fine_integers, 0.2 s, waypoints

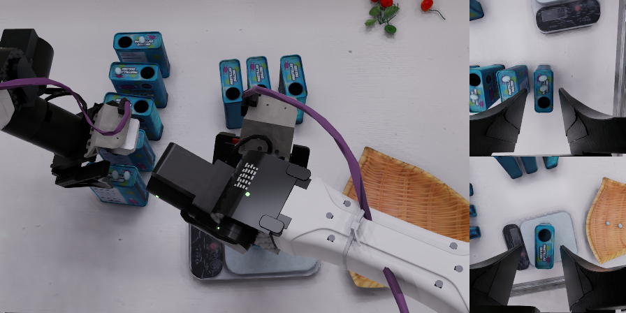R 246 17 168, 65 -13 -75, -18 -98 1, 61. L 287 234 132, -6 -64 -77, -100 8 1, 53. Camera 1 13 855, 39 5 -92, 4 -100 -4
24613,1684,16779,28649,-2619,10733,6113,28677,23364,13206,17379,-18762,6144,5308

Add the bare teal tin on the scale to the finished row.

24635,1402,16576,28505,-2585,10663,6202,28667,23364,13187,17370,-18751,6152,5208
